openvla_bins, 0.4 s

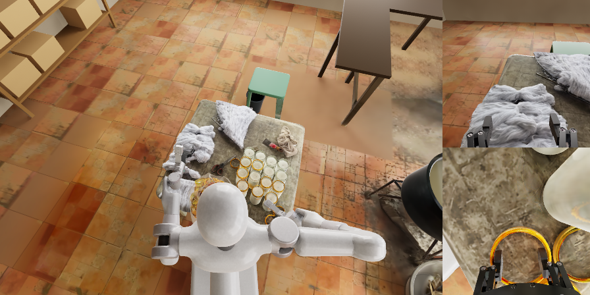R 306 442 1370, -25 30 92, 68 -62 39, 44. L -212 -2 1390, 14 -72 68, 99 11 -9, 71. Camera 1454, -1 -49 -87

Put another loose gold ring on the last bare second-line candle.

152 95 92 124 134 139 197 128 128 128 128 128 128 255
